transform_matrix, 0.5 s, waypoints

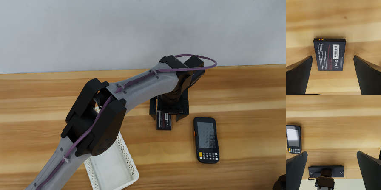R 276 -375 314, 48 -1 -88, -1 -100 0, 87. L 297 -55 20, 19 -1 -98, -11 -99 -1, 73. Camera -64 74 723, 54 -7 -84, -7 -100 3
right matrix: 0.880 -0.014 0.476 0.276 -0.013 -1.000 -0.006 -0.375 0.476 -0.001 -0.880 0.314; gripper: 0.087
left matrix: 0.976 -0.108 0.188 0.297 -0.108 -0.994 -0.009 -0.055 0.187 -0.012 -0.982 0.020; gripper: 0.073

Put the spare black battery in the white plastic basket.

right matrix: 0.879 -0.014 0.476 0.276 -0.013 -1.000 -0.006 -0.375 0.476 -0.001 -0.879 0.314
left matrix: 0.974 -0.116 0.194 0.295 -0.117 -0.993 -0.008 -0.050 0.193 -0.014 -0.981 0.015; gripper: 0.072
